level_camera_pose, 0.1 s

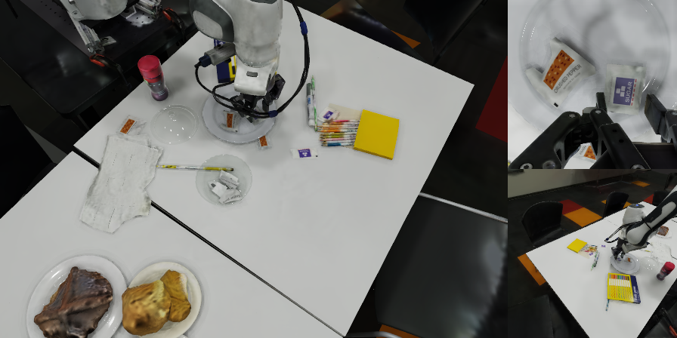R 11 691 520, 1 100 1, 84 -1 54, 43. Camera 716, 0 89 46, 100 0 0
R503673380501600501584499554043

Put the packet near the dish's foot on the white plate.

R501672380500600500585500552051
